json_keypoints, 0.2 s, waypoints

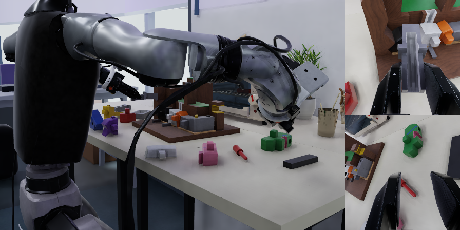R 306 -301 107, 72 56 -41, 24 -75 -62, 32. L 265 177 95, 79 -33 -52, -34 -94 8, 22. Camera -232 -733 236, 55 81 -19, 83 -56 0
{"right": {"points": [219.4, -368.6, 155.9, 299.4, -281.6, 122.8, 311.7, -320.5, 90.8]}, "left": {"points": [170.3, 216.0, 157.9, 257.9, 157.3, 97.0, 272.0, 196.2, 93.8]}}

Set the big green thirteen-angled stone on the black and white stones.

{"right": {"points": [219.4, -368.7, 155.8, 299.3, -281.2, 123.1, 311.9, -320.9, 90.4]}, "left": {"points": [171.2, 184.6, 151.3, 264.2, 146.4, 84.3, 270.3, 174.4, 83.0]}}
